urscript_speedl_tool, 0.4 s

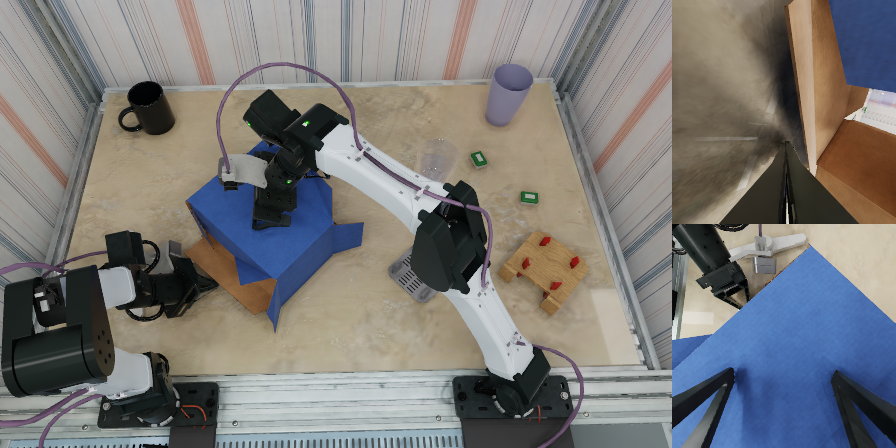R -145 776 484, -50 86 -2, -6 -1 100, 90. L -250 924 389, 61 70 37, 58 -71 39, 0. Camera 936, -1 87 50, 100 1 0

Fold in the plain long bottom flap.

speedl(in_tool([0.000, 0.000, 0.000, 0.00, 0.00, 0.00]), a=5) # right
rq_move(0) # right
speedl(in_tool([0.026, 0.096, 0.007, 0.00, 0.03, 0.01]), a=5) # left
rq_move(255) # left
